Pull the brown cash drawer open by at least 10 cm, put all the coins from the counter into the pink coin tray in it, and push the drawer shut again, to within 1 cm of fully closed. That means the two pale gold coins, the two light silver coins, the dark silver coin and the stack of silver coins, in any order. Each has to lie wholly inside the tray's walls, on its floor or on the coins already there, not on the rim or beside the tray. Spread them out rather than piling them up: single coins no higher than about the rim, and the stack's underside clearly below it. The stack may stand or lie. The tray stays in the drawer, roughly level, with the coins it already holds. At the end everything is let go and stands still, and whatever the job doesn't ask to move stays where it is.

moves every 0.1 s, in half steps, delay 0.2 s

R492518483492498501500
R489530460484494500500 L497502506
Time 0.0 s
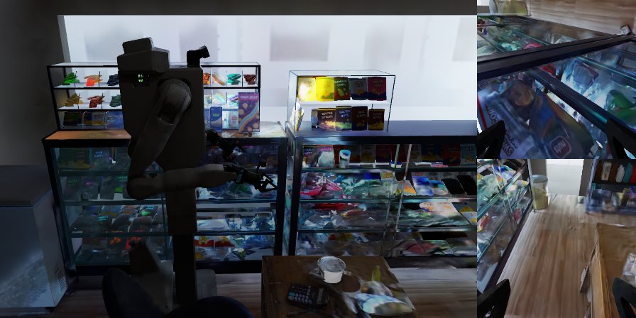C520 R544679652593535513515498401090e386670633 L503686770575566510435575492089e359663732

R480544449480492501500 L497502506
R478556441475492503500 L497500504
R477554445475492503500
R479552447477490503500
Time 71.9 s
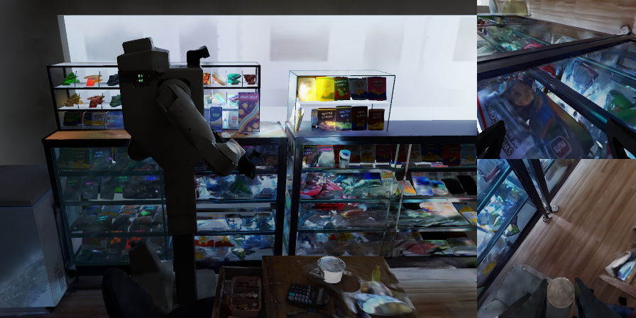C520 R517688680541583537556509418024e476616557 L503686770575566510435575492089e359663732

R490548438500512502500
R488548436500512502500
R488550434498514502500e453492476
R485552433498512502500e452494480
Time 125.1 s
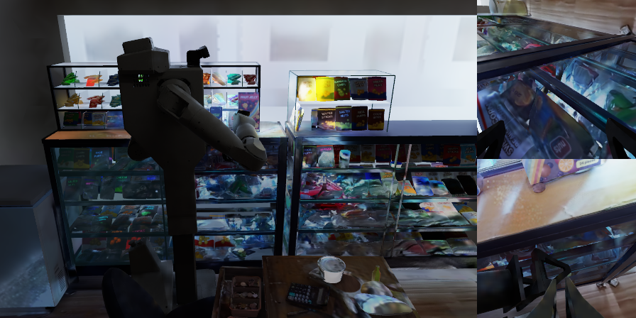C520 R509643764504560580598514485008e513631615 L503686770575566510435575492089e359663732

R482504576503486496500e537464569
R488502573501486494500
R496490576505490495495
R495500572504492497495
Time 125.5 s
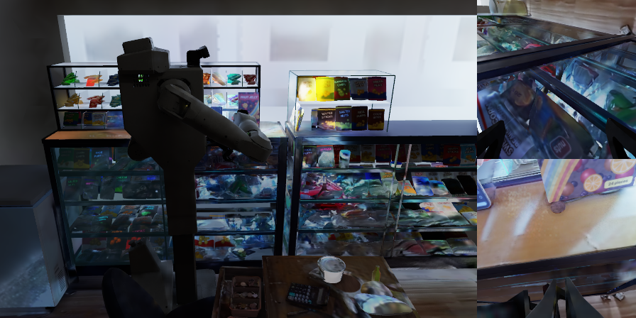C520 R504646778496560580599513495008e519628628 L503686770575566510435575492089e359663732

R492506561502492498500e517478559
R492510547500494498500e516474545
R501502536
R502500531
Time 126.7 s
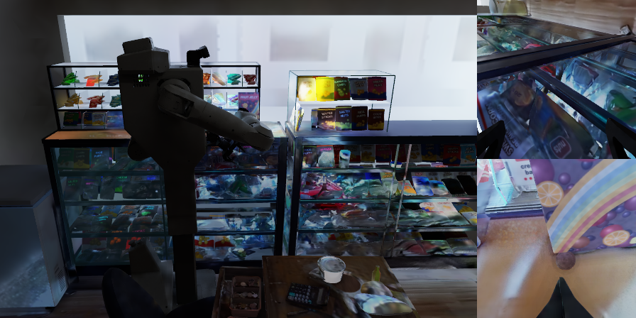C520 R504649799494558581599511500000e523623647 L503686770575566510435575492089e359663732

hold
hold
hold
hold
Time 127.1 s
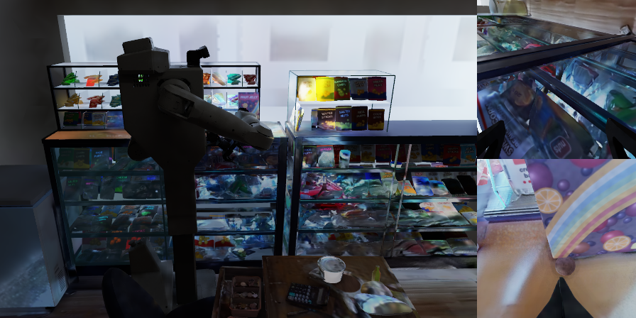C520 R504649799494558582599511500000e523624649 L503686770575566510435575492089e359663732

R501508508
R502518518
R501524526
R499522526
R498514518
R498514512
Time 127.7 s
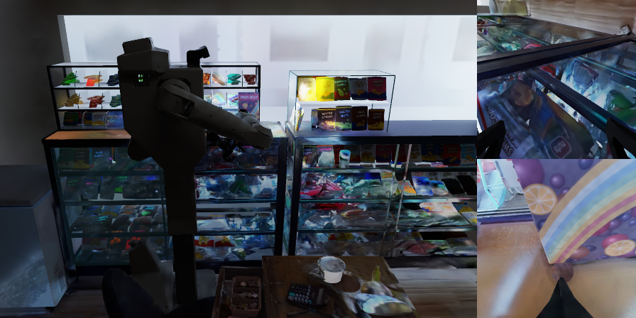C520 R505652804494558582599511500000e522624651 L503686770575566510435575492089e359663732

R499516510e489520509
R499516510e487522508
R495516507
R496512503
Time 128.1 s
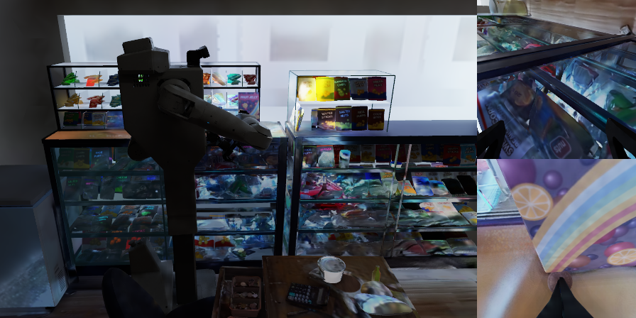C520 R504656806494558582599511500000e521626653 L503686770575566510435575492089e359663732

R500510502
R502510500
R502510500
R502512500
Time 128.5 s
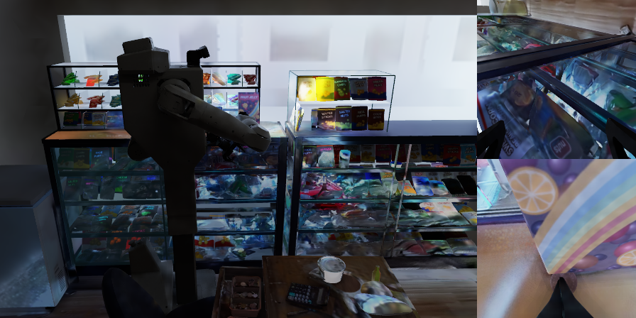C520 R505656806494557582599511500000e520627654 L503686770575566510435575492089e359663732

R500512500e490516499
R500510498e490516499
R499510496
R499510496
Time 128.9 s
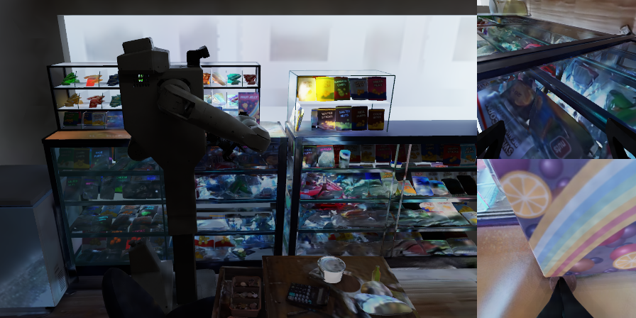C520 R505656807494556583599511500000e520628654 L503686770575566510435575492089e359663732

R499510496
R499510496
R499508496
R498508498
R498508498
R498506498
R498506498
R498506488
R499504476
R499494474
R503486476
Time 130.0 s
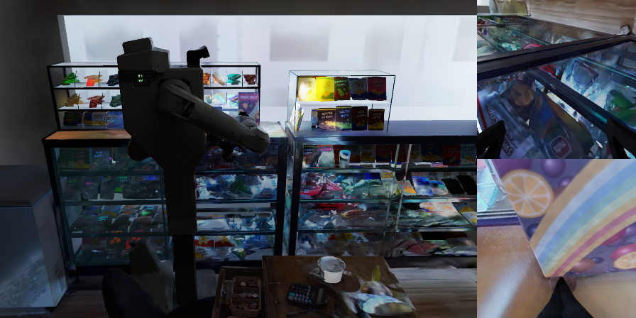C520 R504656806494556582599510500000e519629653 L503686770575566510435575492089e359663732

R506468487484500500500
R506450497470498498500
R505450507467496494539
R502444518472496494539e536406563
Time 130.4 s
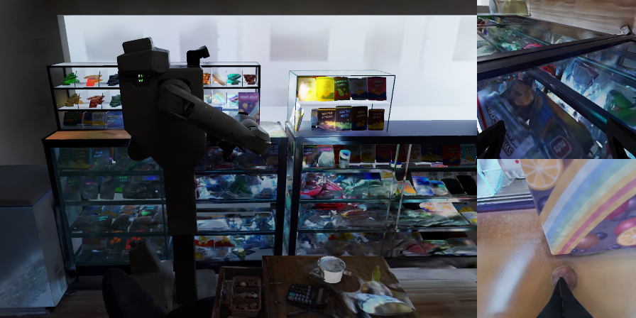C520 R504657800492568573599512499000e521626653 L503686770575566510435575492089e359663732

R500456518488498496527e527428538
R510464513499500496507e520450519
R511476509
R507488507
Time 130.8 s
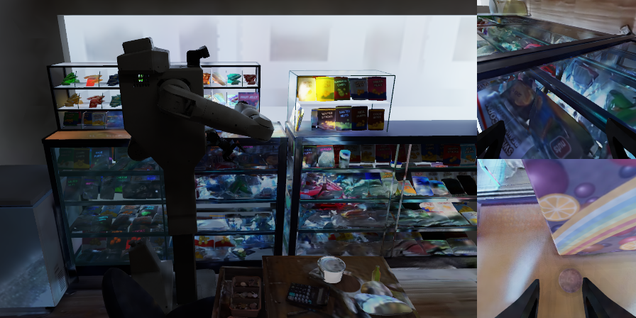C520 R503650802492577563600509501038e525616661 L503686770575566510435575492089e359663732

R503488506
R505486507
R503488504
R502492502
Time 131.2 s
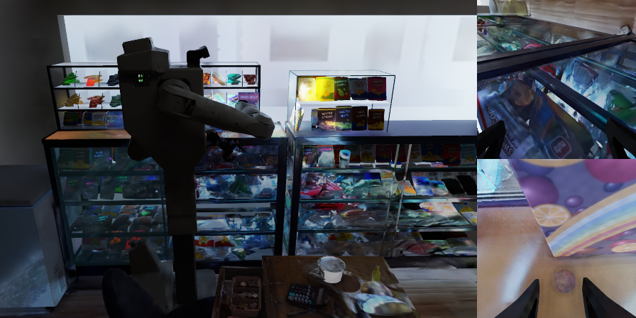C520 R504650802492577563600509501038e525615661 L503686770575566510435575492089e359663732

R502496502
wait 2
R500512500
R502526502
R502520502e514464504
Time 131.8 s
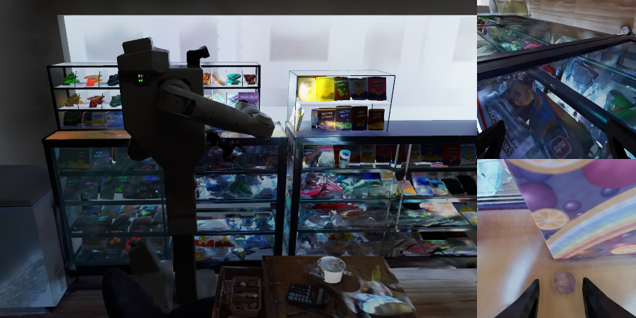C520 R504650803493576564600510500038e526614661 L503686770575566510435575492089e359663732

R502524500e516458504
R504516501
R509502507
R501504504
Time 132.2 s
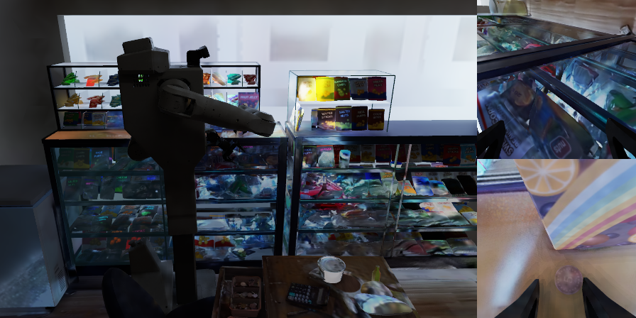C520 R503656802492577563599511500038e527611661 L503686770575566510435575492089e359663732

R497504504e505482507
R496508503e505480507
R497508504
R499506504
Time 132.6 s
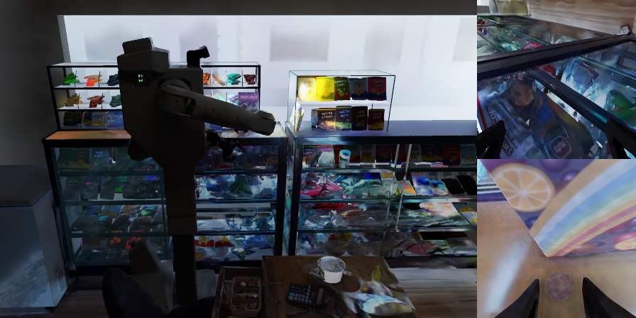C520 R504657802493576564600510499038e527609661 L503686770575566510435575492089e359663732

R497508504
R496510501
R496512501
R496510501
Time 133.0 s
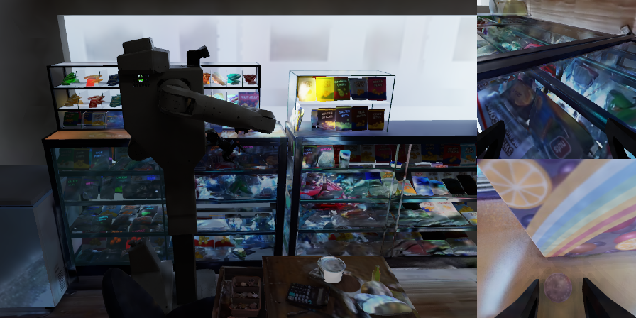C520 R505657803493576564600510499038e528608661 L503686770575566510435575492089e359663732

R496510499
R498508500
R498508500
R498508500
R498508500
R498508500
R498508500
R498508500
R498508500498498498495
R498508500498498498495
R496508499498500500492
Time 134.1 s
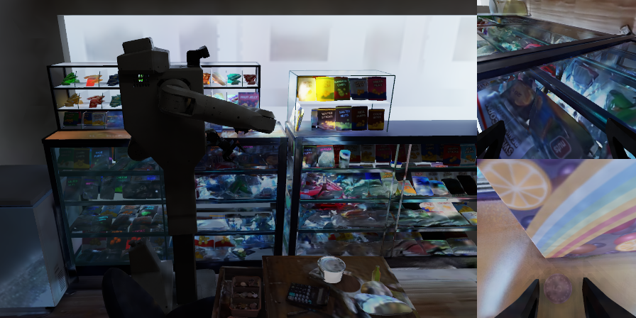C520 R505657803494576565600509500035e528608662 L503686770575566510435575492089e359663732

R494508499500500502492
R494506501500500500492
R496508499498500500492
R497496494498500500492
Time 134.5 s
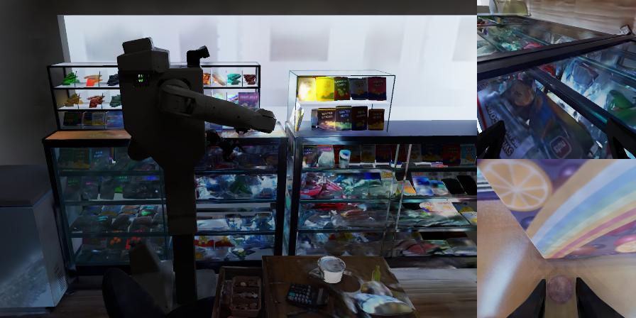C520 R505657803493576565600509500024e528608662 L503686770575566510435575492089e359663732

R497482490500500500493
R500466484500500500495
R501448480500500500495
R506462485500502500506
